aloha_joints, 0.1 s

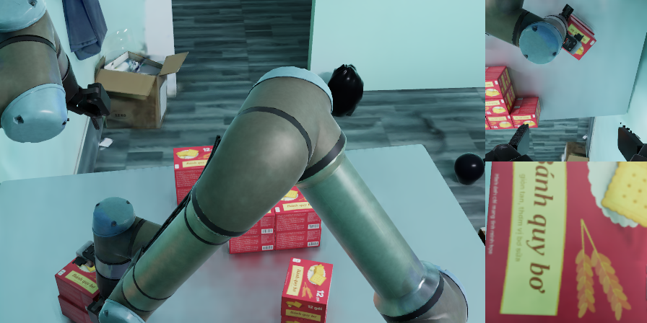R joints -23 -128 -111 -24 89 194, 360 200 34, 8 11 -99, 81 -59 0, 61. L joints -76 -54 -113 -77 83 14, 367 220 522, 45 0 -89, 1 100 0, 87. Camera -516 -15 1137, 78 -4 -62, -6 -100 0
[-1.329, -0.940, -1.973, -1.345, 1.451, 0.236, 1.00, -0.396, -2.230, -1.934, -0.424, 1.549, 3.388, 0.70]

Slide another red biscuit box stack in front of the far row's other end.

[-1.329, -0.940, -1.973, -1.345, 1.451, 0.236, 1.00, -0.369, -2.274, -1.834, -0.495, 1.512, 3.684, 0.70]
